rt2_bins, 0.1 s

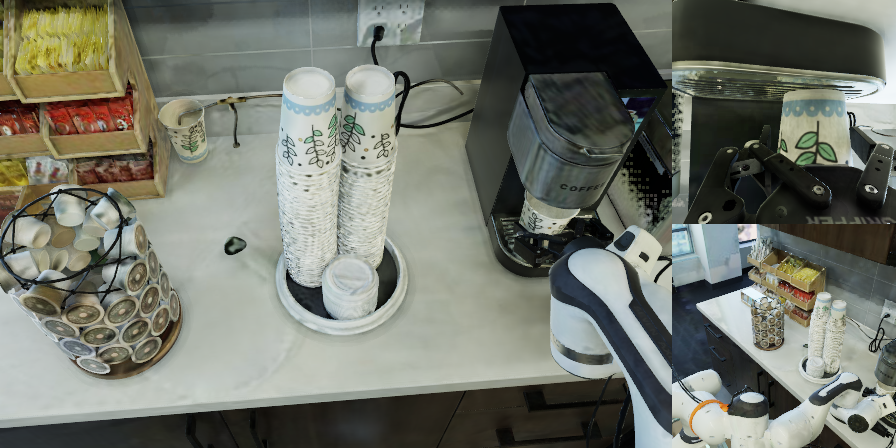R 749 -333 83, 88 28 -38, -30 95 0, 88. Camera 147 -7 850, 60 3 -80, 4 -100 -1

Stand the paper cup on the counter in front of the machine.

0 128 128 128 128 128 128 1
